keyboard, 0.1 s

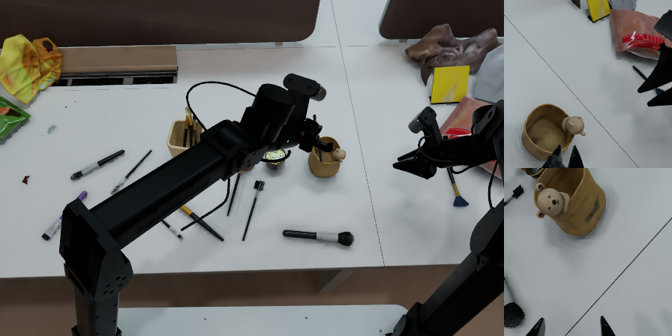R 330 721 379, -70 70 17, 59 43 68, 32. L 129 623 406, 71 54 46, 68 -35 -64, 6. Camera 849, 0 89 45, 100 0 0

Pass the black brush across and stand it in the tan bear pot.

R> d12 f5 e2 l1 L> d8 f5 w7 i3 j2 x6
